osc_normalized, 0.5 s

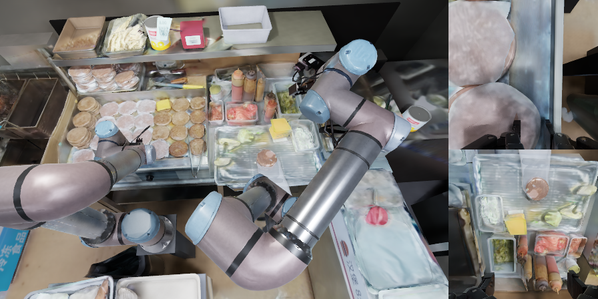R 376 -336 420, 48 1 -88, -2 100 -1, 88. L 342 412 20, 1 0 -100, -100 0 -1, 30. Camera -175 -19 1025, 49 -2 -87, -6 -100 -2

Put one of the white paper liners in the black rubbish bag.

[0.000, 0.000, 0.000, 0.000, 0.000, 0.000, -1.00, 0.007, 0.000, 0.023, -0.001, 0.004, -0.003, 0.31]
